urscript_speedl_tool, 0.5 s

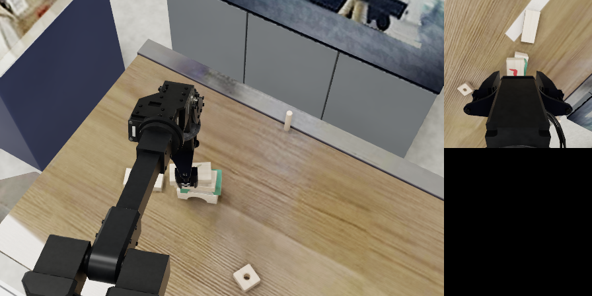R -47 734 399, 0 100 2, -4 -2 100, 55. Camera 841, 0 87 50, 100 0 0

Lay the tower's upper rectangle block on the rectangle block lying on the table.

speedl(in_tool([-0.002, 0.000, 0.001, 0.00, 0.00, 0.00]), a=5)
rq_move(0)
